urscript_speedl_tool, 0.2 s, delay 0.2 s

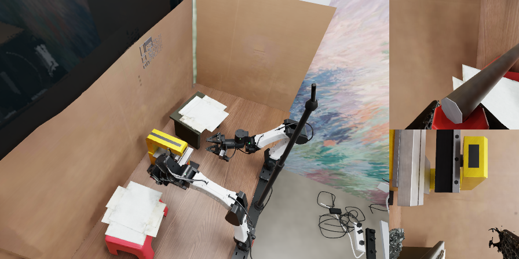R 78 1120 762, -100 2 -3, -2 -100 -1, 83. L -198 1032 534, -68 64 35, 58 77 -28, 29. Camera 1367, 0 79 61, 100 0 0

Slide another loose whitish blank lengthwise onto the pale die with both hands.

speedl(in_tool([-0.124, -0.007, -0.089, 0.00, -0.25, 0.04]), a=5) # right
rq_move(20) # right
speedl(in_tool([0.000, 0.000, 0.000, 0.00, 0.00, 0.00]), a=5) # left
rq_move(176) # left
